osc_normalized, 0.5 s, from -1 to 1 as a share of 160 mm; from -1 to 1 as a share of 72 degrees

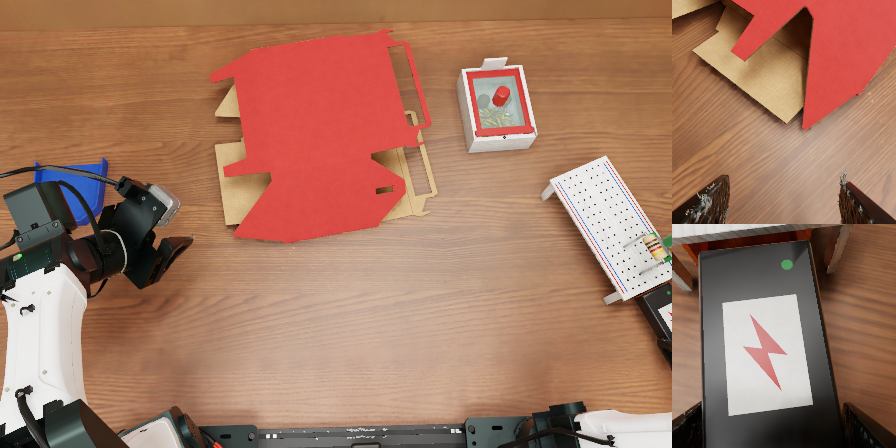R 135 -491 40, 61 17 -77, 25 -97 -2, 57. L 297 261 143, 50 -50 -71, -70 -72 1, 53. Camera 29 36 910, 33 -1 -94, -3 -100 0

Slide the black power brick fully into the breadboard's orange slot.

[0.072, 0.054, 0.010, 0.000, 0.000, 0.002, 0.65, 0.000, 0.000, 0.000, 0.000, 0.000, 0.000, -0.11]
